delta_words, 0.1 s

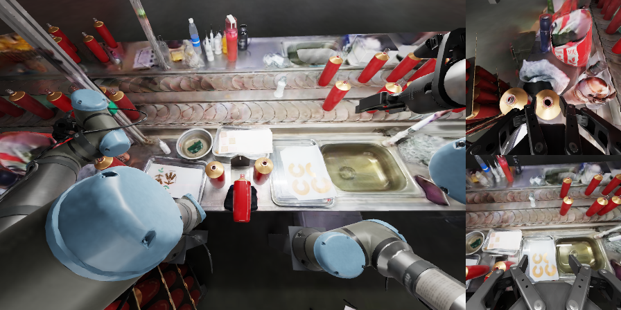R 384 336 305, 2 87 49, 100 0 -4, 87. L -587 554 283, -58 80 -16, -20 5 98, 53. Camera 766, -3 89 45, 100 3 0

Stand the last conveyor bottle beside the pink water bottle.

R open 1 L right 11 up 40 away 3 tipaway 0 open 35
